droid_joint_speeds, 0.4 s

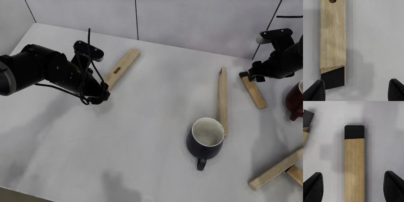R joints 5 130 -121 9 63 -26, 546 -222 77, 35 21 -91, 46 -89 -3, 57. L joints -12 92 -62 -3 38 5, 378 213 80, 41 -15 -90, -29 -96 2, 58. Camera 30 -29 625, 54 14 -83, 25 -97 0

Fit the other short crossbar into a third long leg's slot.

[0.00, 0.00, 0.00, 0.00, 0.00, 0.00, 0.44, 0.10, -0.03, 0.08, -0.08, -0.11, 0.16, 0.40]
